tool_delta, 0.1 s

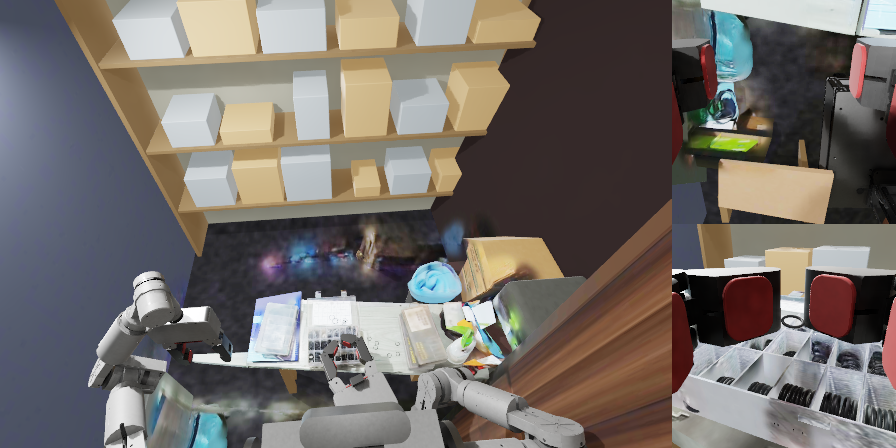R -22 1191 479, -41 5 91, 91 1 41, 2. L -434 1122 394, 0 100 -1, 100 0 3, 106. Camera 1266, -1 76 65, 100 2 0

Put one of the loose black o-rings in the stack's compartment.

R497499503500499499498 L500500500500500500500
